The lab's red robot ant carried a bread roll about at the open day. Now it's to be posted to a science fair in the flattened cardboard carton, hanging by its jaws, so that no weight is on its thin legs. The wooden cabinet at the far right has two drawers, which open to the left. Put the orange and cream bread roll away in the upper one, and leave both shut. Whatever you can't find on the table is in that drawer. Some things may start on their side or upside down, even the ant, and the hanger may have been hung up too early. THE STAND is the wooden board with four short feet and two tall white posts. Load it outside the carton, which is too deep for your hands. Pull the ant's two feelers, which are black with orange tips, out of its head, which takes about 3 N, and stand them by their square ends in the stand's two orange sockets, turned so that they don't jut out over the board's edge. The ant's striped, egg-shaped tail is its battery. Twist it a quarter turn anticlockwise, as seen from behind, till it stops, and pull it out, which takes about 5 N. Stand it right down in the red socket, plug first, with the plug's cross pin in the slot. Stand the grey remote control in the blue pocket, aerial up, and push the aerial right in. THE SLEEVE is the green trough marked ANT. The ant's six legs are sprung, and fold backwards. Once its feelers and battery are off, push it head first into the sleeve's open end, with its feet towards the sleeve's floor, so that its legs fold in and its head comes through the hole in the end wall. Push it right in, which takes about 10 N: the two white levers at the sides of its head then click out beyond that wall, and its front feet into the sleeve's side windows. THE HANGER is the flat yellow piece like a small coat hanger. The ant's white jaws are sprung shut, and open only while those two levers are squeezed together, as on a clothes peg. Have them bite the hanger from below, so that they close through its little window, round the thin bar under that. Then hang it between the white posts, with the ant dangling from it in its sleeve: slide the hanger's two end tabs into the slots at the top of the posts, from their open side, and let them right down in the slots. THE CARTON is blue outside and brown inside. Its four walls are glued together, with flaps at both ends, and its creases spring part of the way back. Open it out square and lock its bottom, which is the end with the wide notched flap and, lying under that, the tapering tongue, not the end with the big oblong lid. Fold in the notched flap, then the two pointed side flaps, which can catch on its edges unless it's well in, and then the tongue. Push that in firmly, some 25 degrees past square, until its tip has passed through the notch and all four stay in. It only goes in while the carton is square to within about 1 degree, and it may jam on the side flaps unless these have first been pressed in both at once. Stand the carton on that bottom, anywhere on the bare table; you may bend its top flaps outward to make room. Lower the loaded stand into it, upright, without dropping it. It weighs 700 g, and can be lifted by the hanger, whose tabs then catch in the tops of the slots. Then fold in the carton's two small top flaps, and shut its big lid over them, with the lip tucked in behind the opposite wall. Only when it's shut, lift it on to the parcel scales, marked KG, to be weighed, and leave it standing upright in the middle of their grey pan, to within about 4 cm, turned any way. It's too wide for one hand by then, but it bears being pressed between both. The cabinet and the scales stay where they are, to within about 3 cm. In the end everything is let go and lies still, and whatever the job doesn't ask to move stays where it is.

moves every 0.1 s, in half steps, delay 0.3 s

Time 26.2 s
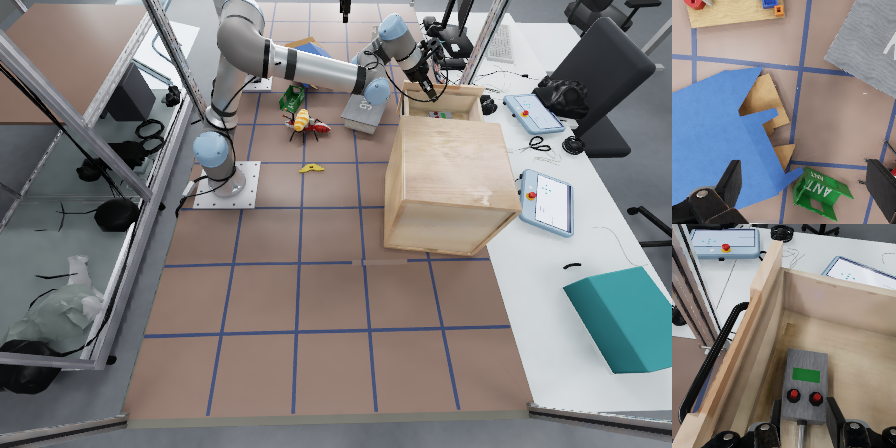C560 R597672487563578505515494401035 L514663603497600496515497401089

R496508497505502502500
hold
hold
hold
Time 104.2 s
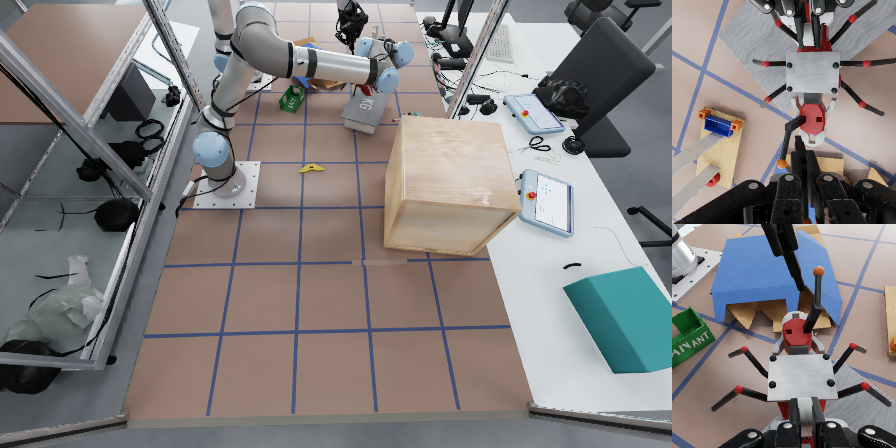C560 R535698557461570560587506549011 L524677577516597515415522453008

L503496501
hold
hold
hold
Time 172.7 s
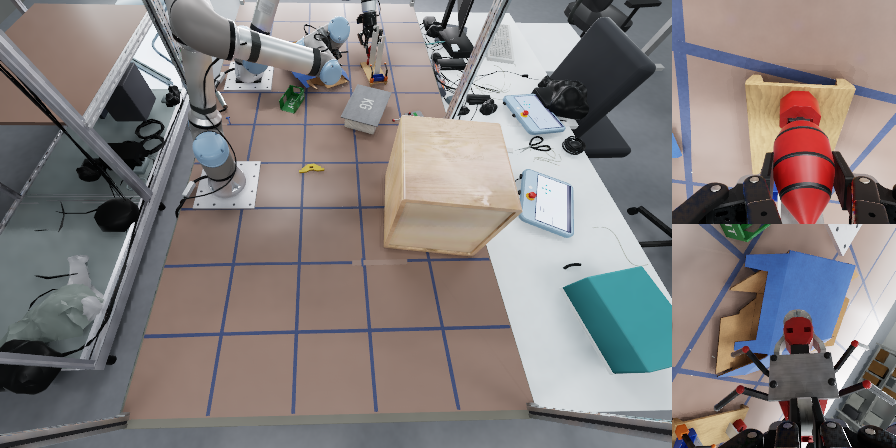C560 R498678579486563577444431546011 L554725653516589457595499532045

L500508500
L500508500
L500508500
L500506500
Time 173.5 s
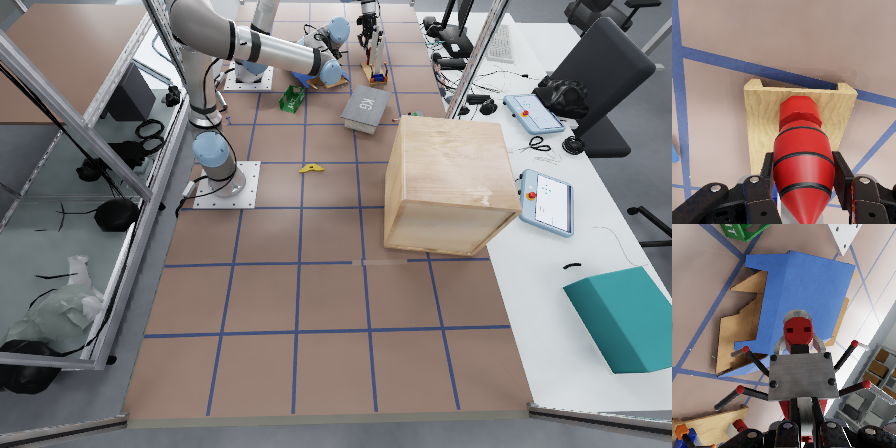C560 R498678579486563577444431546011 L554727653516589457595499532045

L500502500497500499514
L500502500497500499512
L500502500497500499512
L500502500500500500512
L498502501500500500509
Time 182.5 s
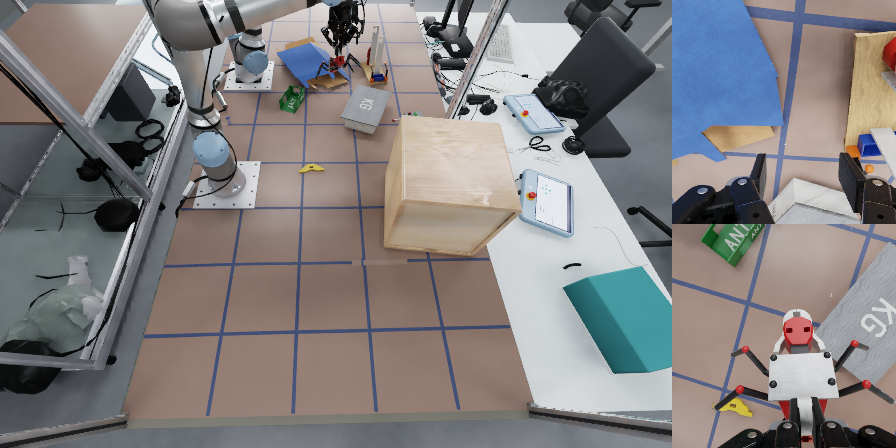C560 R508653523497600499593503536011 L524709638507592461599498513056

L287532319513542500500
L334528368511532499500
L285546353513540500500
L262564360513546500500
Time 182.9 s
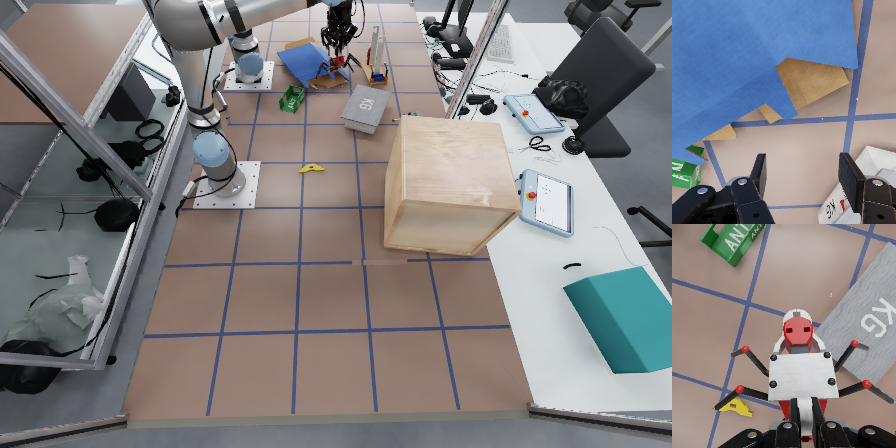C560 R508653523497600499593503536011 L502709613500594465600498496056

L303556391511536499500
L306562407511536499500
L348552434509528500500
L394538457506520499500
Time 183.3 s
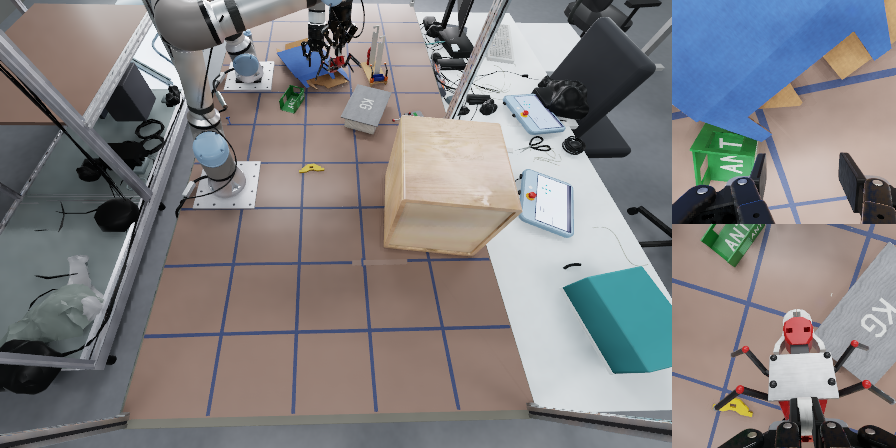C560 R508653523497600499593503536011 L477714595495595470598499480056

L433524474504512500500
L465514488502506499500
L484506494
L493504499
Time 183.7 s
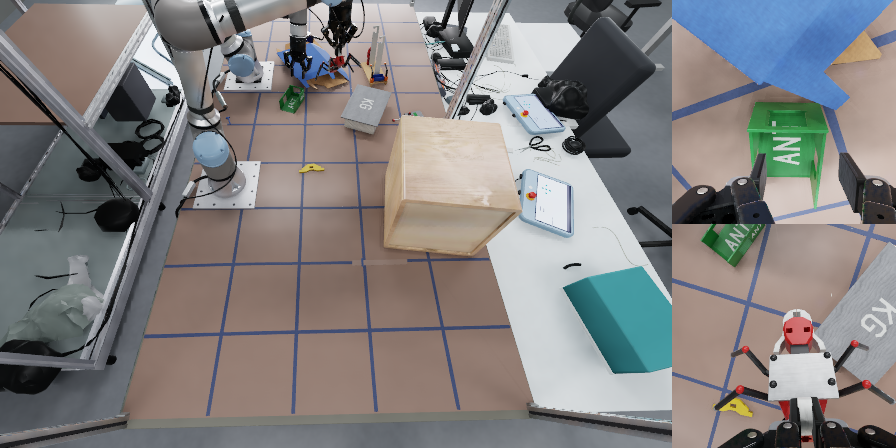C560 R508653523497600499593503536011 L458720586491596475595500468056

hold
hold
hold
hold
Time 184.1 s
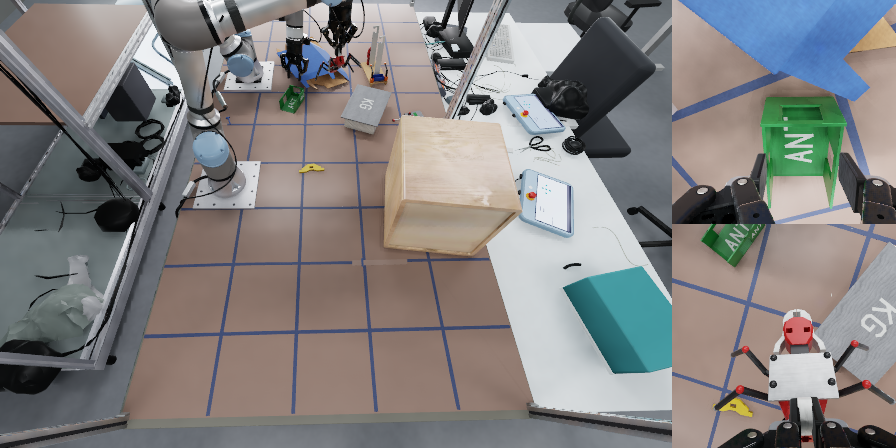C560 R508653523497600499593503536011 L455721585491597476594500466056

hold
L504510498500500500533
L505522496500500500533
L504528494500498500533
L503536492500498500533
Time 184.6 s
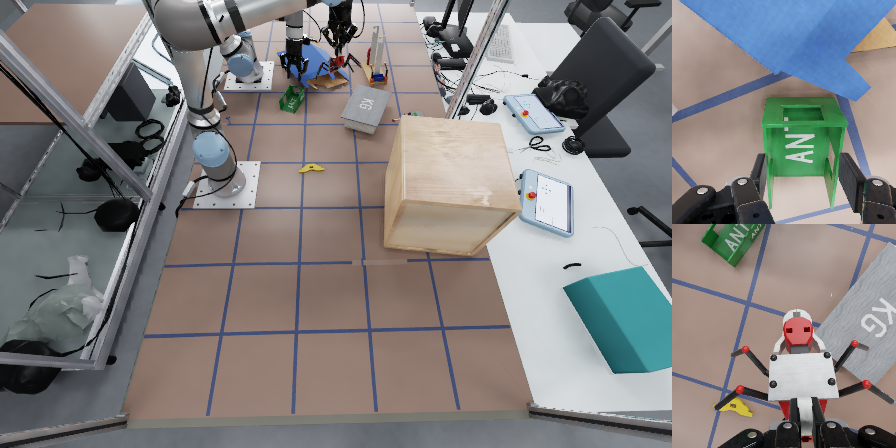C560 R508653523497600499593503536011 L455722585491597476594500466056

L503540492500498500518
L503538492
L501540493
L500542491
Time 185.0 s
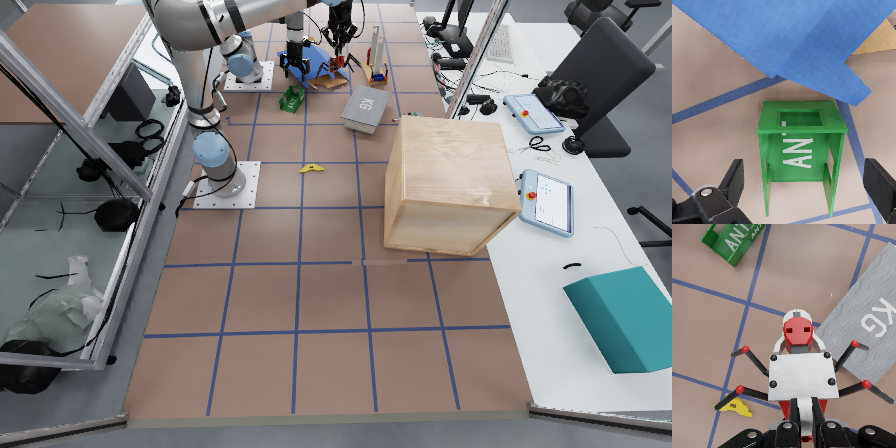C560 R508653523497600499593503536011 L455725584492597476594500466088

L498544490
L497546488
L496548486
L496544486
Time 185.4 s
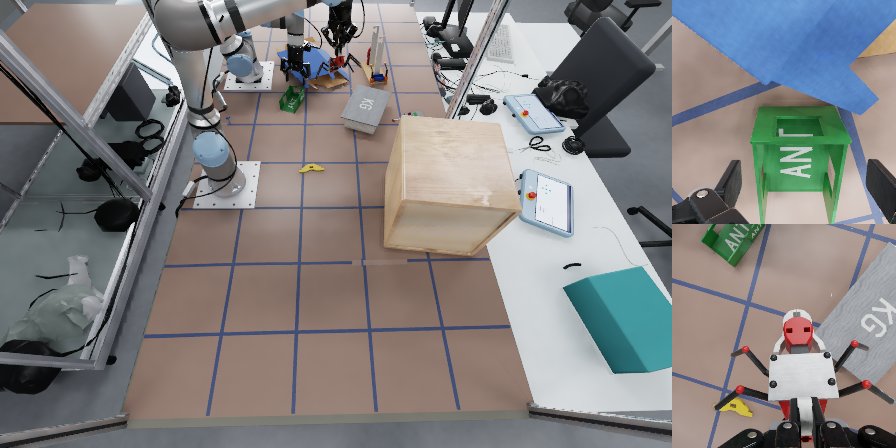C560 R508653523497600499593503536011 L456729584492597476594500467089

L496544486
L496544486
L496534491
L496534491
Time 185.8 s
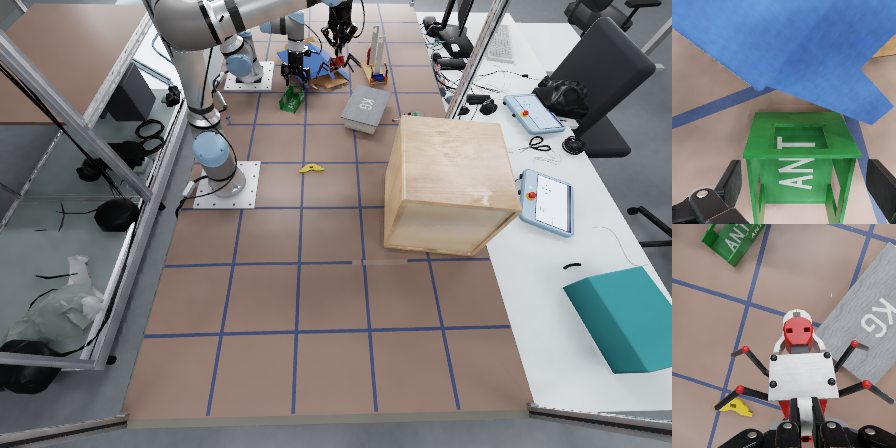C560 R508653523497600499593503536011 L455735582492597476594500467089

L496534491
L496530491
L497522493
L497514495
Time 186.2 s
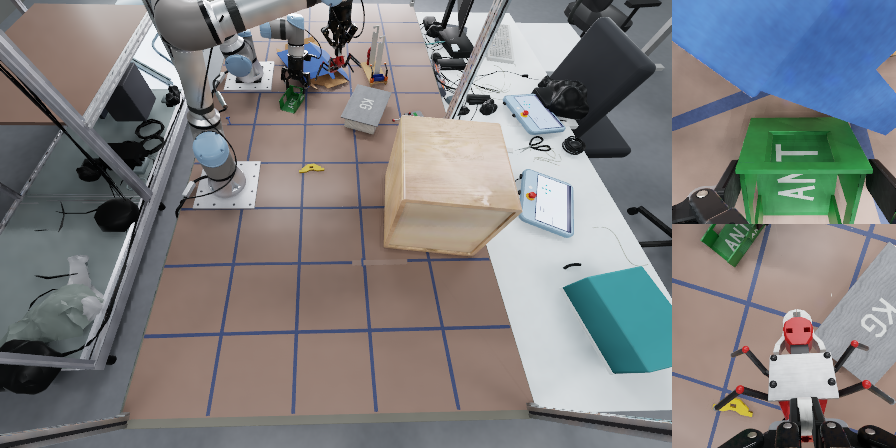C560 R508653523497600499593503536011 L455739581492597476594500467089

L498508496500498500460
L498504496500498500460
L499502498500498500460
hold
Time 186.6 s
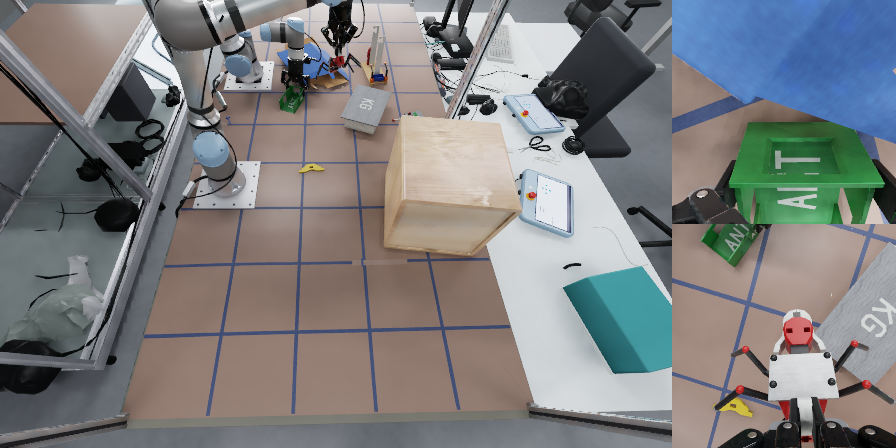C560 R508653523497600499593503536011 L455742580492597476594500467089

L499500498500500500460
L497500499500500500460
L498500501500500500460
hold
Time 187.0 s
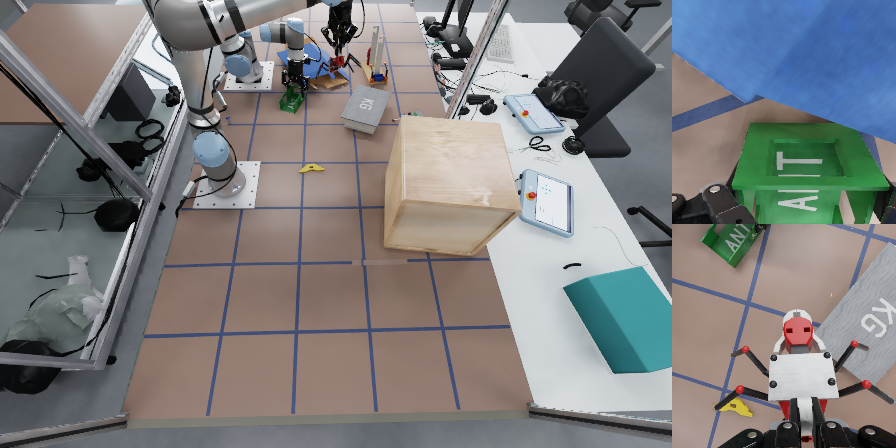C560 R508653523497600499593503536011 L455743580492597476595499467080

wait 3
L498488501
L498476501
L500464500
L503454501
L503450501
L503448501
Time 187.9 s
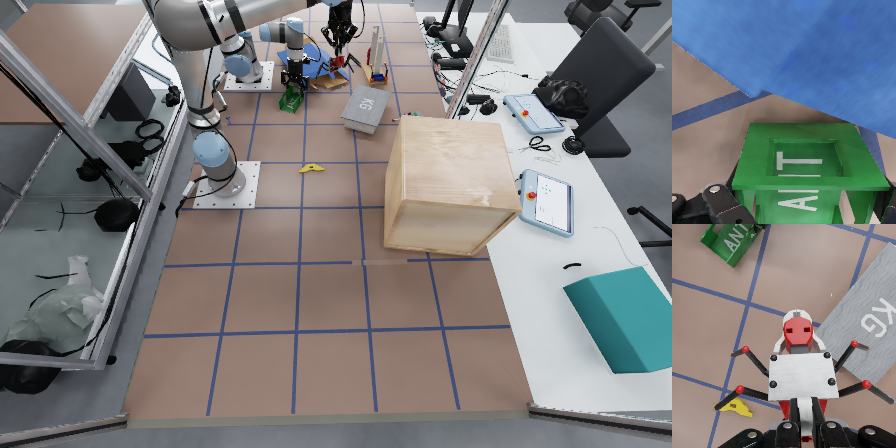C560 R508653523497600499593503536011 L454742580492597476595500468080

L503452501
L503464501
L501476502
L501486502
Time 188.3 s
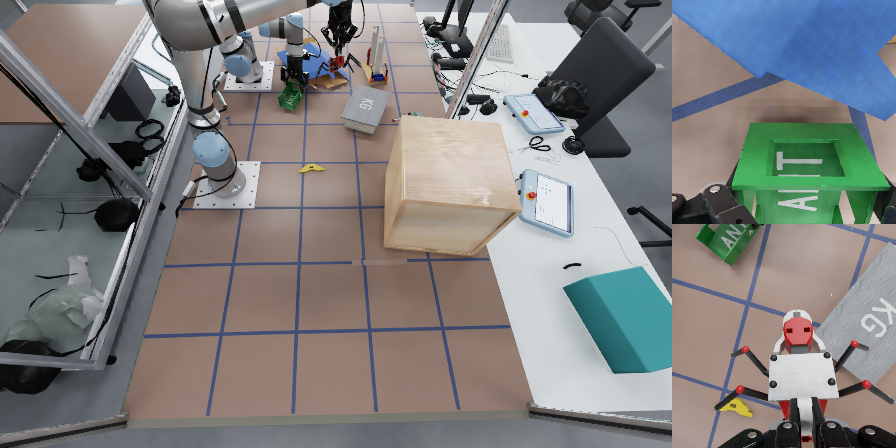C560 R508653523497600499593503536011 L454736580492597476595500468080

L501492502
L503494501
L503496501
L503496501
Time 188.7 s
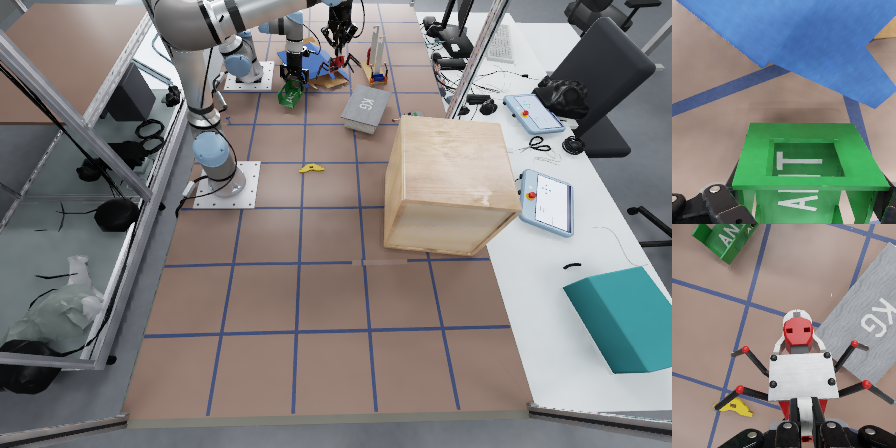C560 R508653523497600499593503536011 L454733580492597476595500468080

hold
hold
hold
hold
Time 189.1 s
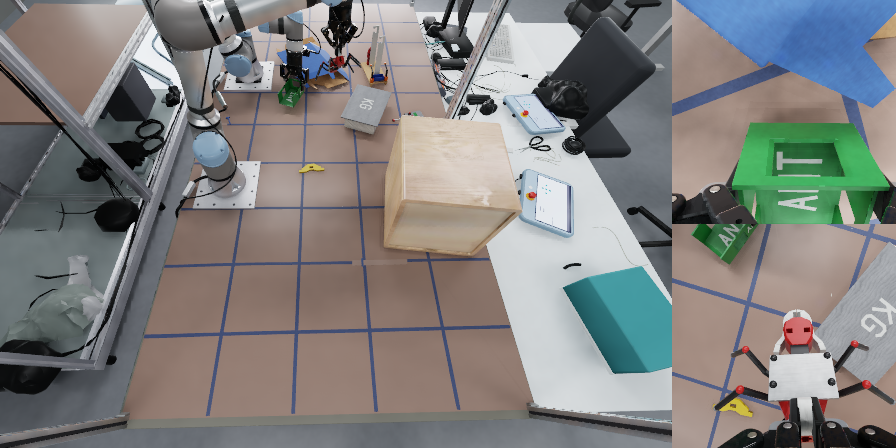C560 R508653523497600499593503536011 L454733580492597476595499468080

hold
L508500494497496499490
L528496485491488495490
L537492480489482494490
L534494482489484494490
L524494486492488497490
L514498491496494497490
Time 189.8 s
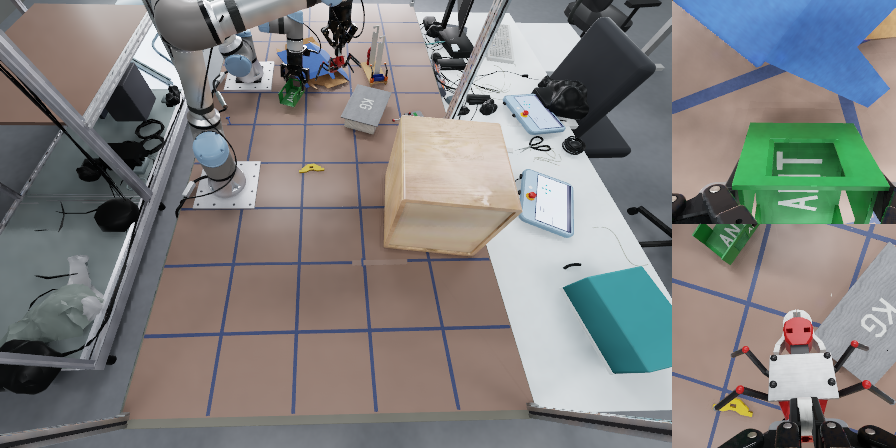C560 R508653523497600499593503536011 L456732580493597475595498469080

L506500495
L503500496
hold
hold
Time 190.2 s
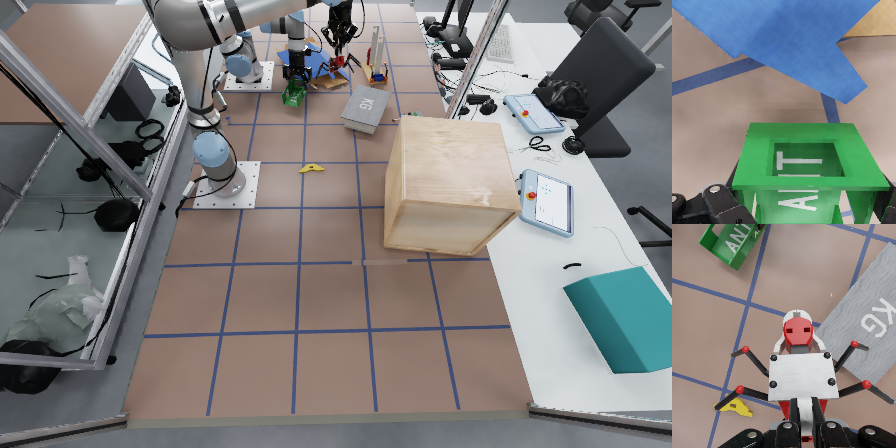C560 R508653523497600499593503536011 L459732578497596471597496474080

hold
L523492487490486498490
L565470465473462495490
L588458457463450493490
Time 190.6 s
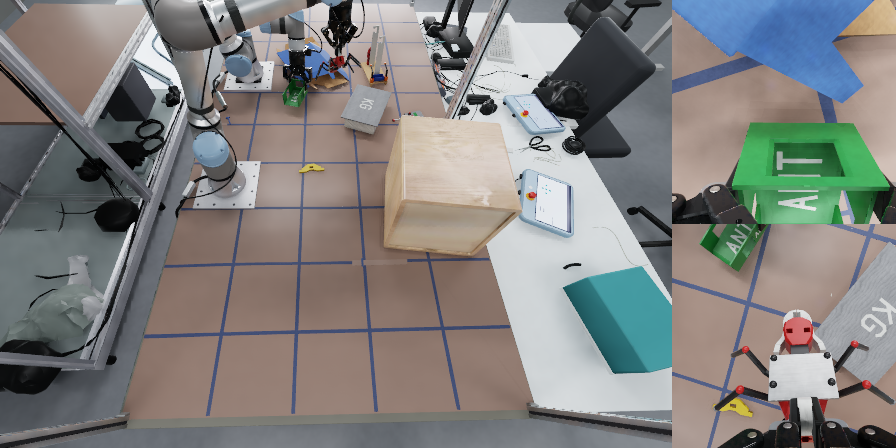C560 R508653523497600499593503536011 L459732578497596471597495475080

L578462463468456493490
L557470475478468495490
L534482488488482497490
L518490496493490499490
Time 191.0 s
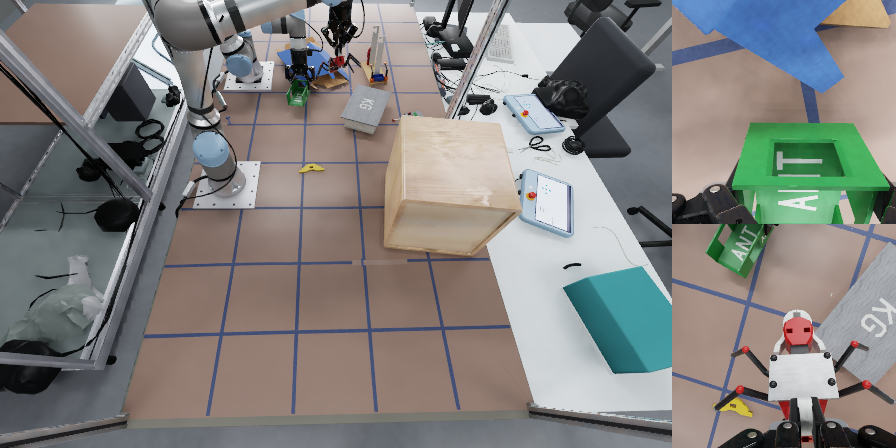C560 R508653523497600499593503536011 L465729574503593463599492486080

L508494498
L504498500
hold
hold
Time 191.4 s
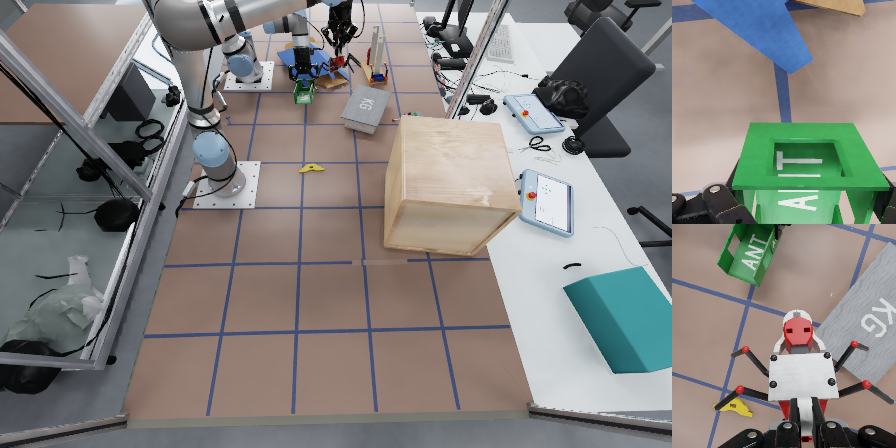C560 R508653523497600499593503536011 L470727572508590457599490497080

hold
hold
L506496495497498499490
L527486478488488497490
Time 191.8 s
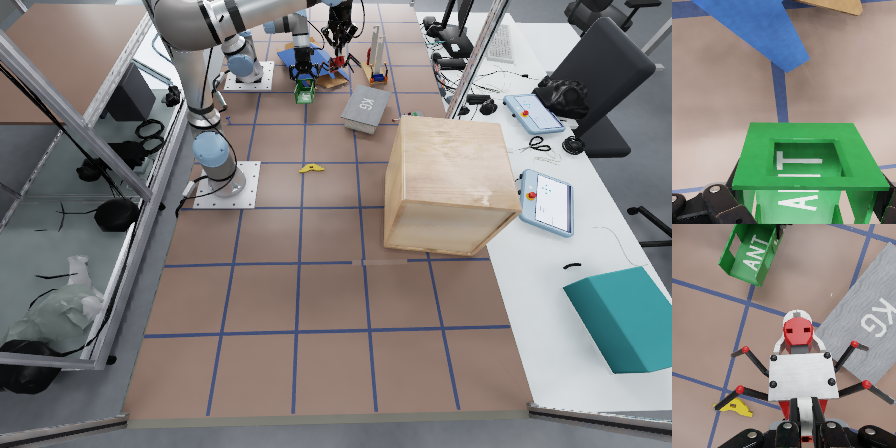C560 R508653523497600499593503536011 L471726572509589456599490499080

L559468457473476495490
L590444433455462493490
L613420416439452493490
L621398406427448495490
L617382405420452498490
L601378413421458502490
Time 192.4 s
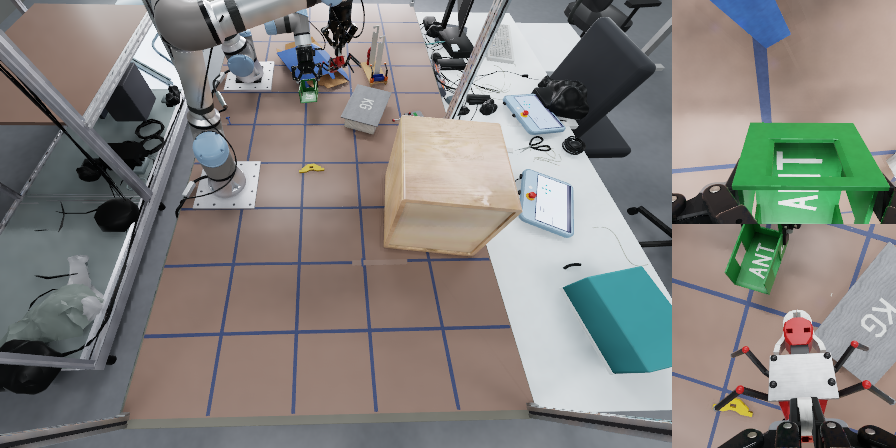C560 R508653523497600499593503536011 L477723567515585449599488509080

L579386428428468503490
L552410447444480504490
L530438466461488503490
L516464482477494502490
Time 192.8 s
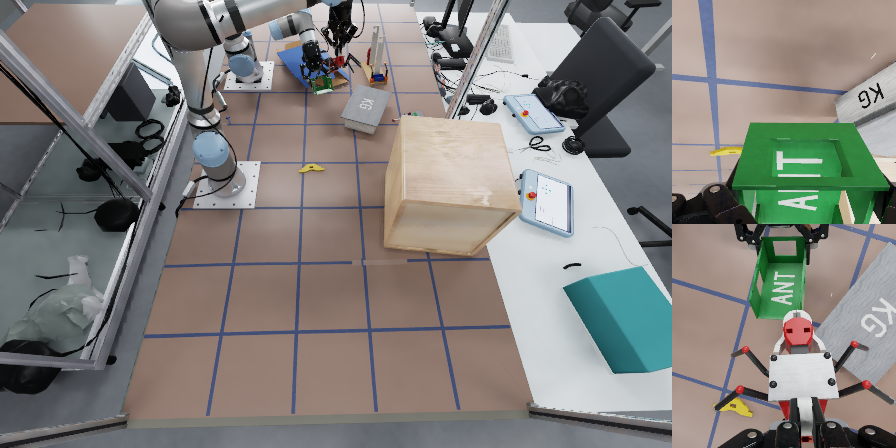C560 R508653523497600499593503536011 L491710556529565430594493532080

L508480489487498501490
L505490496
L501496497
hold
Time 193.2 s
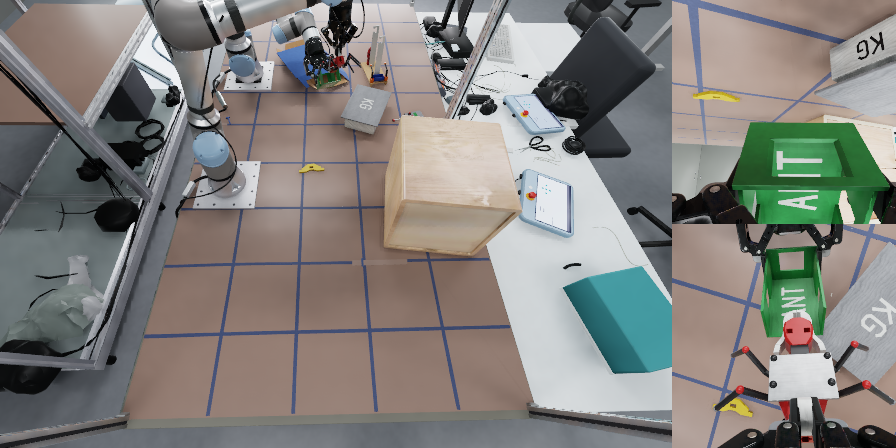C560 R508653523497600499593503536011 L496702551533551421592501539080

hold
hold
hold
R498502501 L502500499
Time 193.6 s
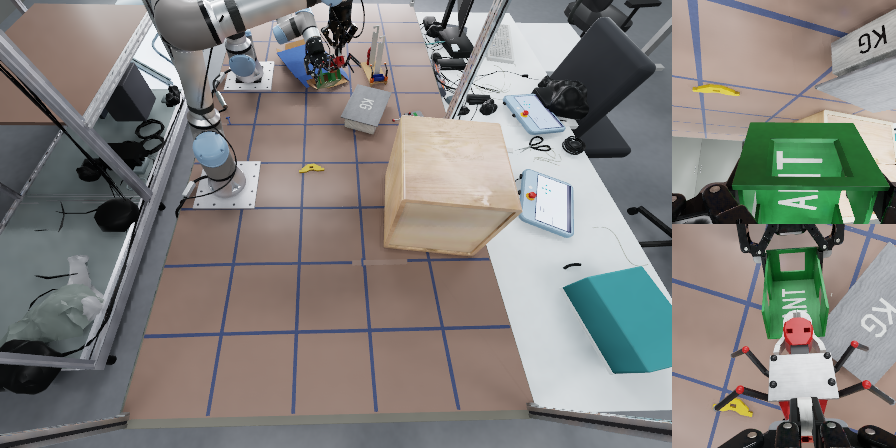C560 R508653523497600499593503536011 L496701551533550420592502539080

R497506504 L501498497
R495508504 L503496496
R494510505 L503496496
R494510505 L503496496
R492510506 L503496496
R494506505 L504488489
R495504504 L507480481
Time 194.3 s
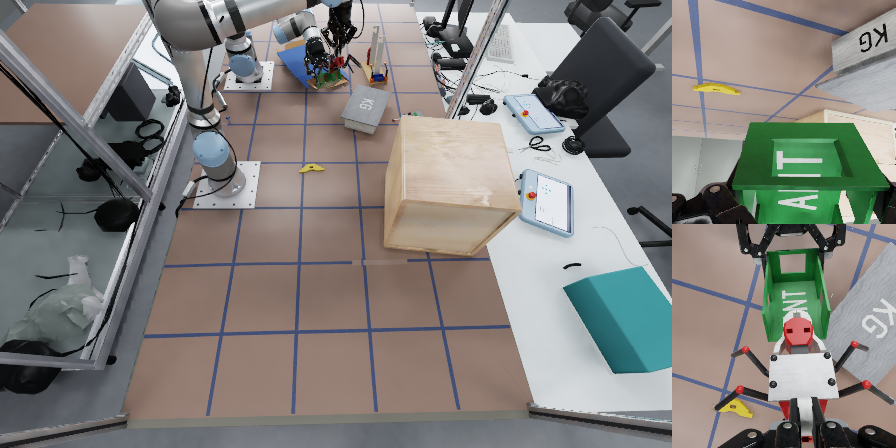C560 R508654524497600499593504536011 L496700550533550420592502539080

L508478479
R498500501 L510472475
L511470473
L510470475
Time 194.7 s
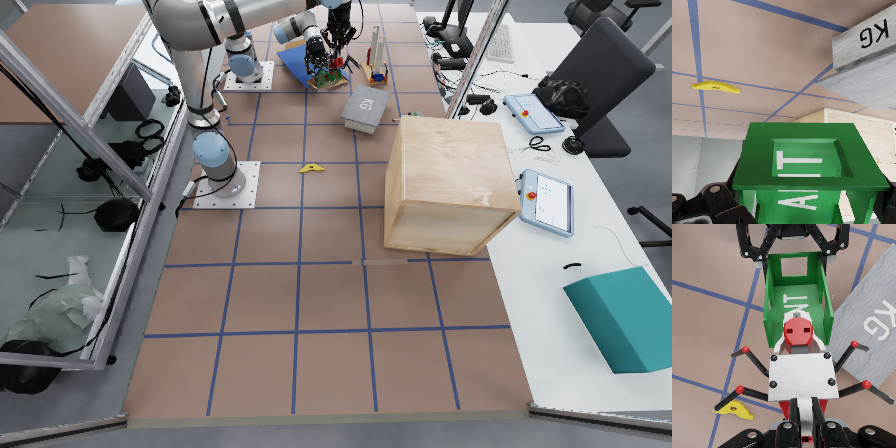C560 R507655525497600499593504536011 L497699549533550420592502539080

R499498498 L510470475
L510470475
L510470475
L509472476
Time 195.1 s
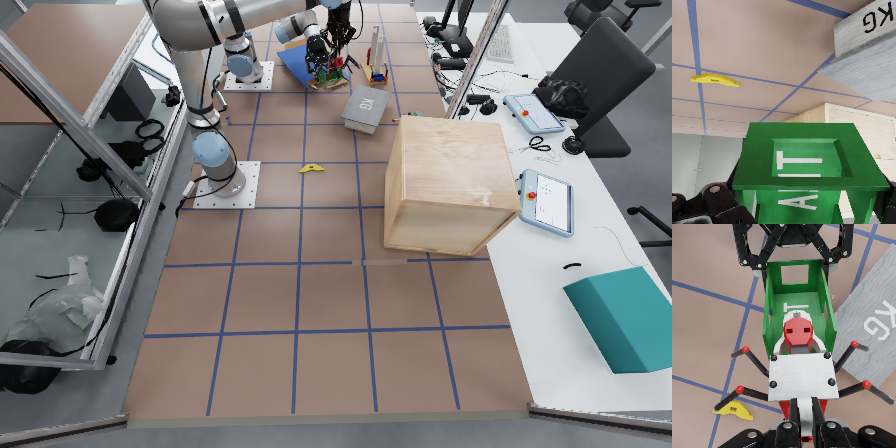C560 R507655525497600499593504536011 L498696546533550420592502539080

R500500500 L509474478
R501502502 L509476481
L509478481
L507482486
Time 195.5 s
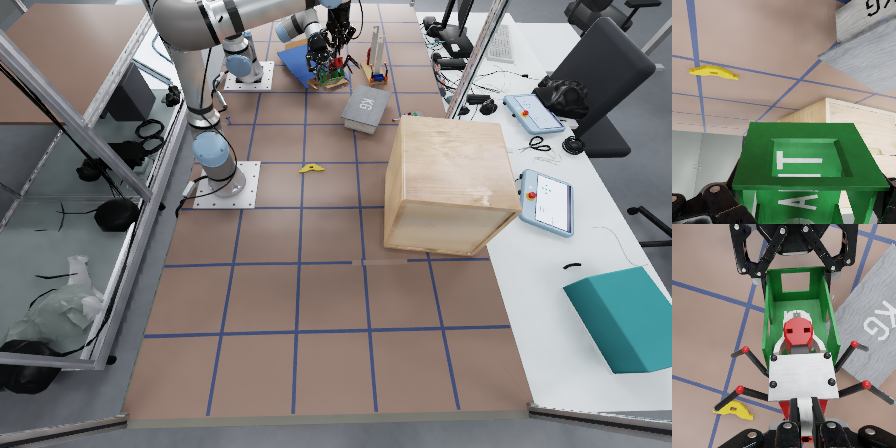C560 R507655525497600499593503536011 L499693543533550420592502539080

R499504503 L505484487
R499504503 L505486487
R499504503 L504486489
R499504503 L504486489
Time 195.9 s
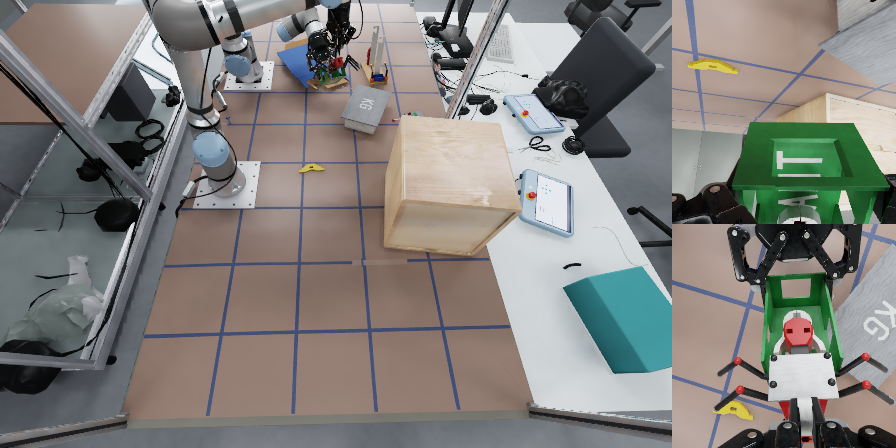C560 R507655525497600499593503536011 L500690541533550420592502539080

R499504503 L504486489
R499504503 L504486489
L504488489
L505488491
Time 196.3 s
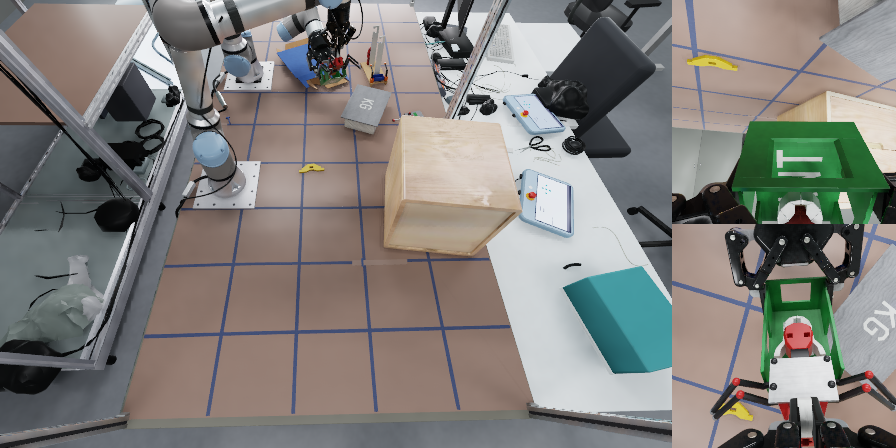C560 R507655525497600499593503536011 L501689540533550420592502539080

L505490491
R501500502 L503490492
L503492492
L504490494
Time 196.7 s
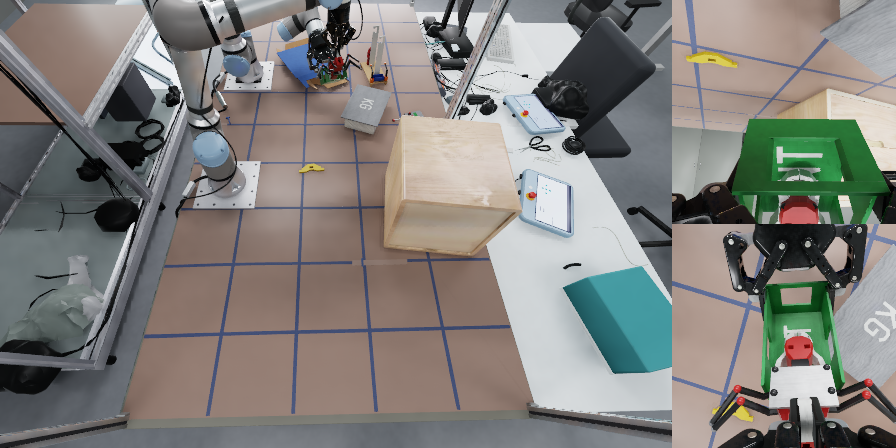C560 R507656525497600499593504536011 L501687539533550420592502539080

R500500500 L504490494
R500500500 L502492495
L502492495
R500500500 L502494495
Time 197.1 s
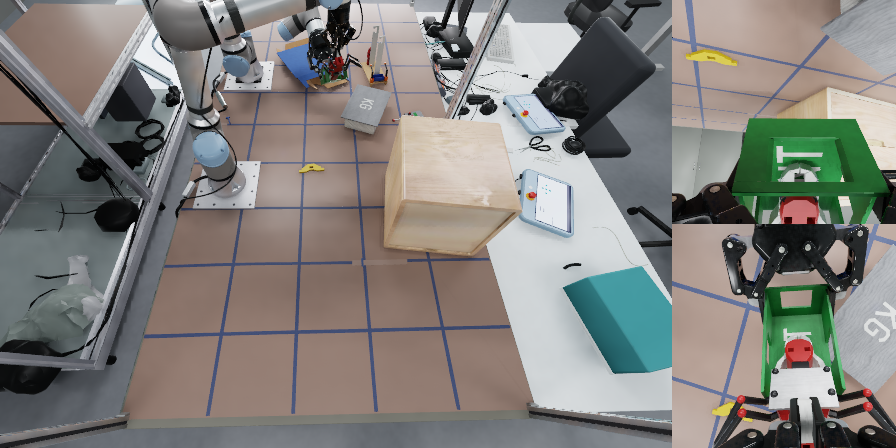C560 R507656525497600499593504536011 L502687538533550420592502539080

L502492495
R498502501 L502492495
L502492495
L502492495
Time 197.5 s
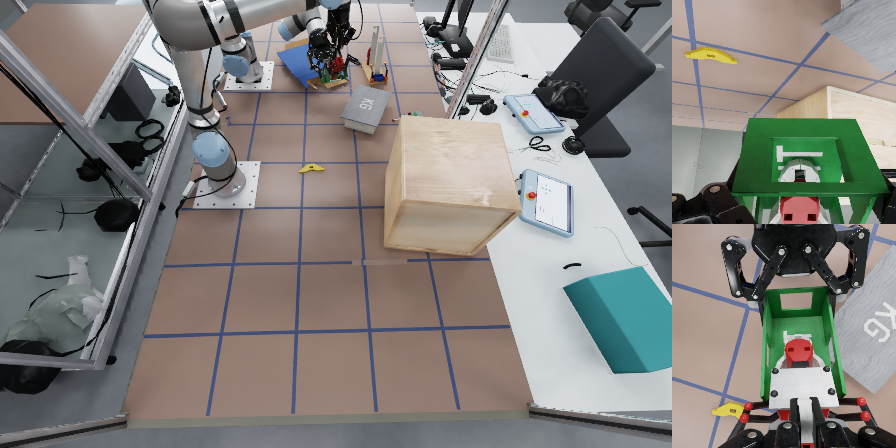C560 R507656525497600499593503536011 L502686537533550420592502539080

L502492495
L502494495
L501494497
L501496497
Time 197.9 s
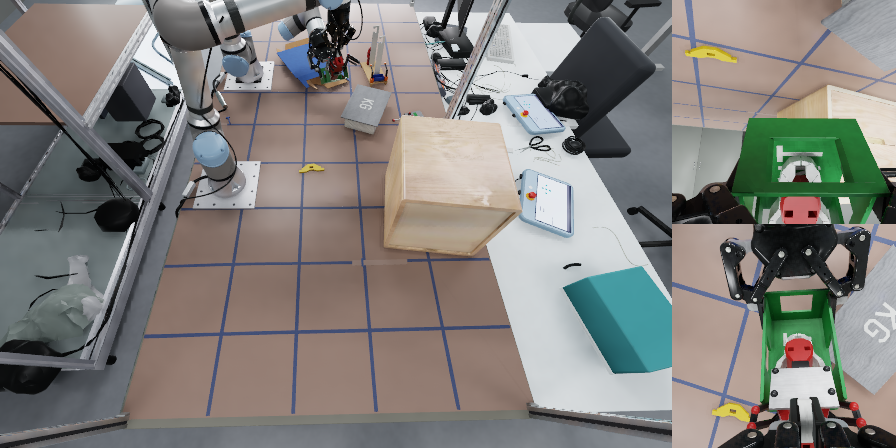C560 R507656526497600499593503536011 L502685537533550420592502539080

hold
hold
hold
hold
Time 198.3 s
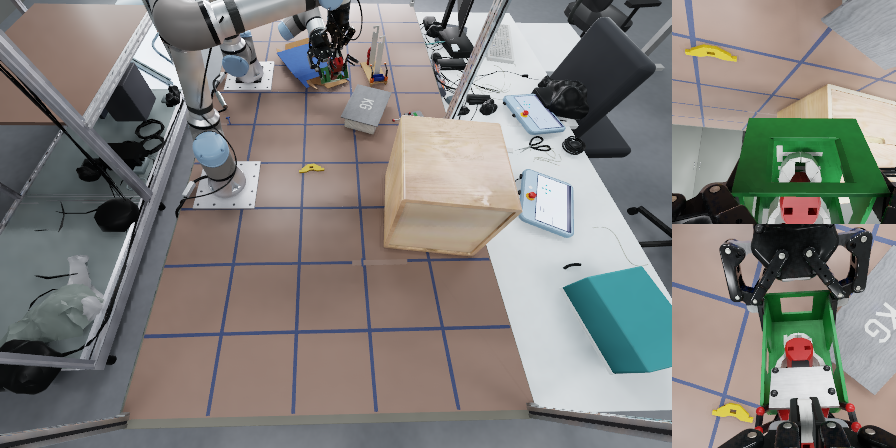C560 R507656525497600499593504536011 L502685536533550420592502539080

hold
hold
hold
hold
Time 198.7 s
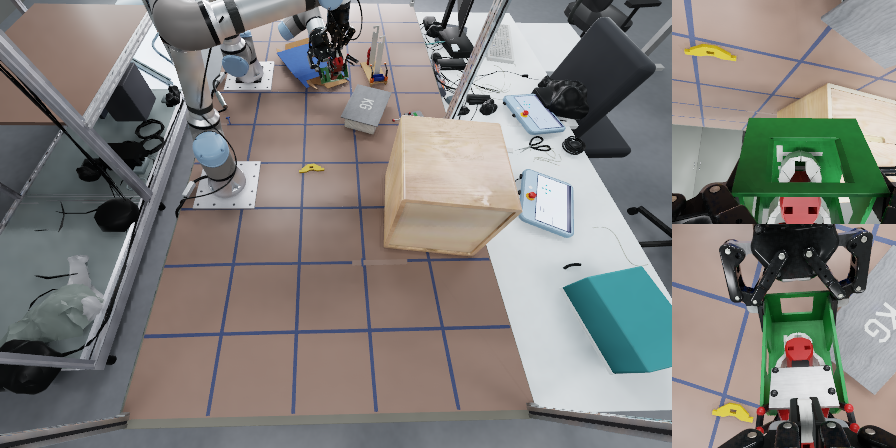C560 R507656525497600499593503536011 L502685536533550420592502539080

R502500499505500502490
R503500496511500504490
R504500494516500506490
R503500492520500506490
R505500491521500508490
R505500491521500508490
R505500491521500508490
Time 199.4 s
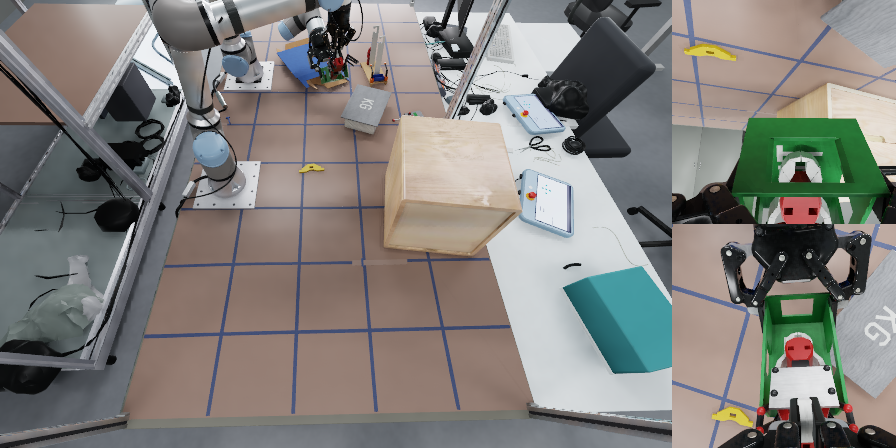C560 R507656525495600503593504536011 L502685536533550420592502539080

R505500491521502508490
R504502489521502508490
R504502489521500508490
R504502489523500507490
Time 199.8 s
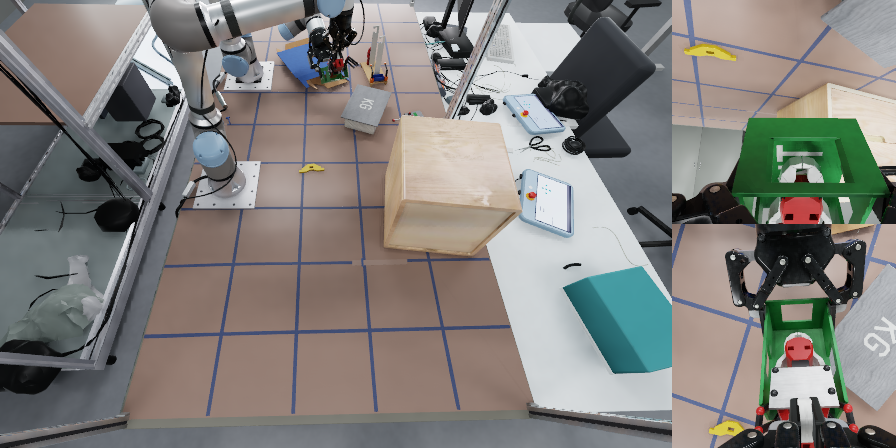C560 R507656524492599511593504536011 L502685536533550420592502539080

R504500489523500507490
R504500489522500509490
R505500491522500509490
R501504497517500508490
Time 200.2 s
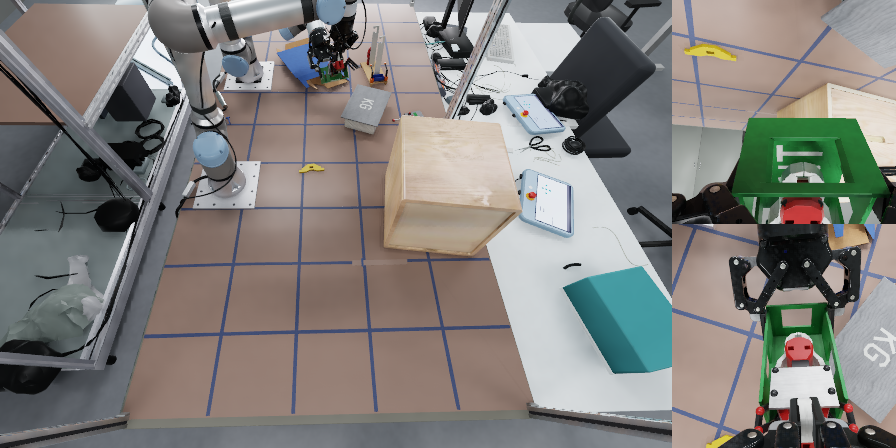C560 R508657523489597521593503536011 L502685536533550420592502539080

R498508505513500505490
R496512511508500503490
R493514514
R493514514
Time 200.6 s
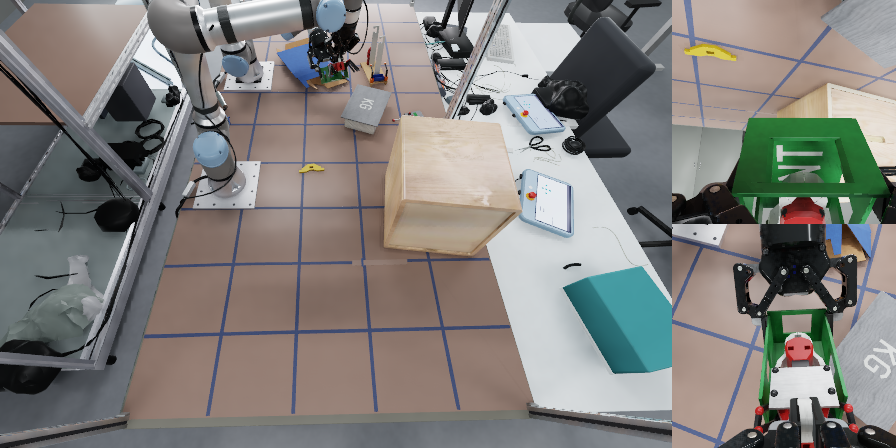C560 R508657522485594529593503537011 L502685536533550420592502539080

R493514514
R494512516
R493512514
R493510514
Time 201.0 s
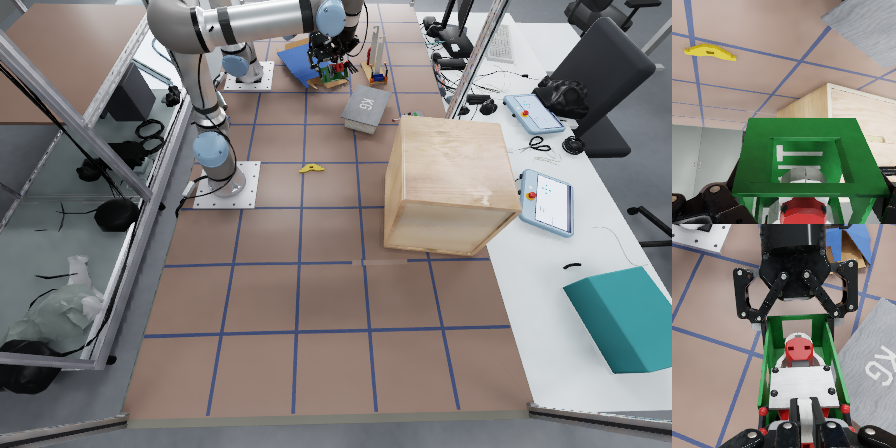C560 R507658523484594532593503537011 L502685536533550420592502539080

R495510513
R496510511
R496508511
R496508511
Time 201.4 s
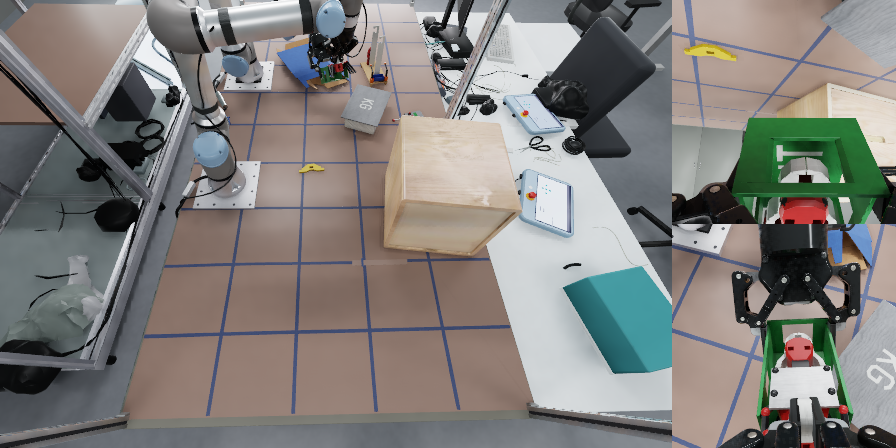C560 R507660525484593532593503537011 L502685536533550420592502539080

R497508508
R497508508
R497506508
R497506508
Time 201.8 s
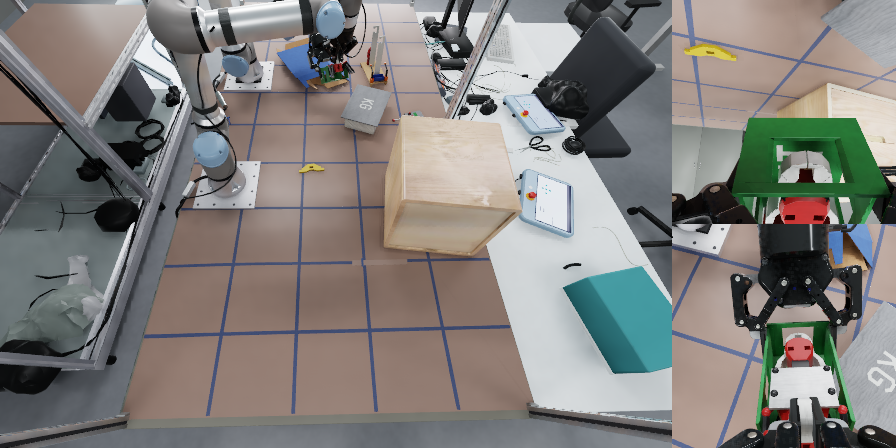C560 R506661526484593532593503537011 L502685536533550420592502539080

R497506508
R499508507
R499508507
R499508507
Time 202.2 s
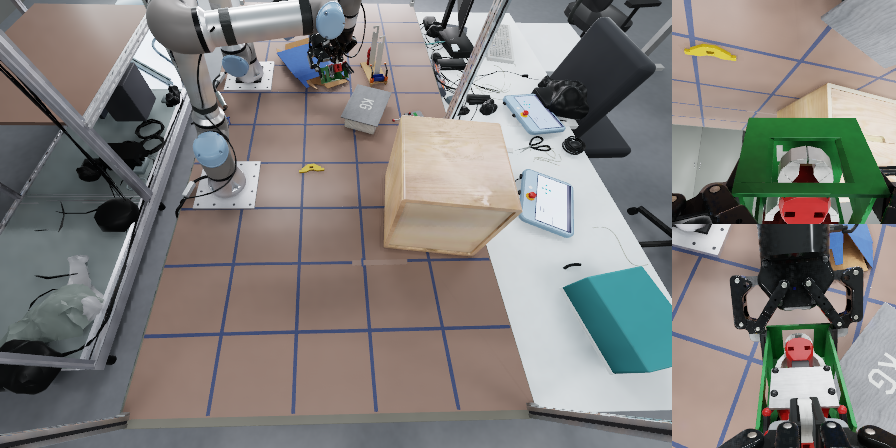C560 R506661527484593532593503537011 L502685536533550420592502539080

R498508505
R496508506
R496508506
R498506505
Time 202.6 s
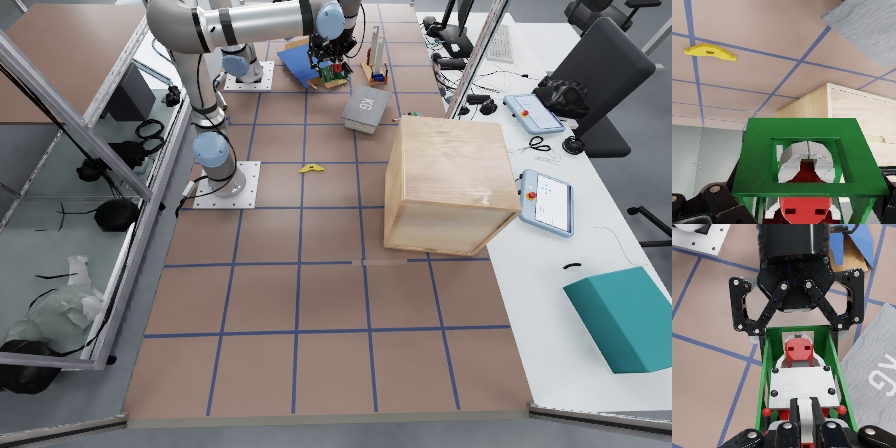C560 R506662528484593532593503537011 L502685536533550420592502539080

R498504505
R499502503
hold
hold
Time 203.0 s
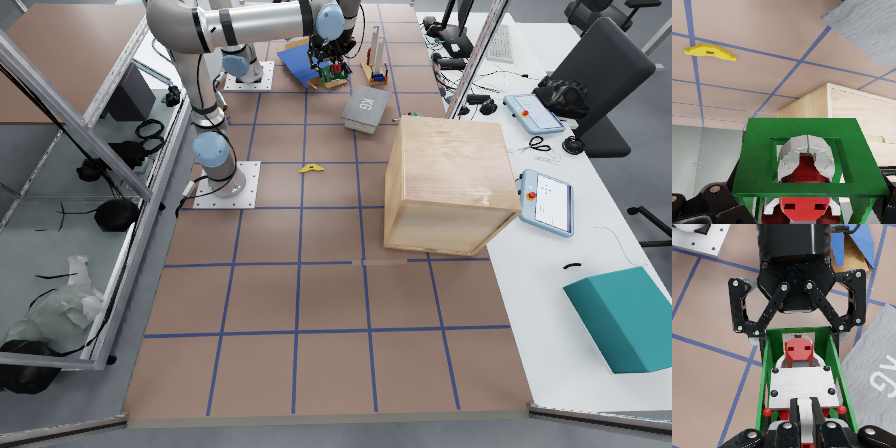C560 R505662528484593532593503537011 L502685536533550420592502539080

hold
R500506504502502499490
R498510505504502500490
R494516511
R492518517
R493514514
R492514517
R492514517
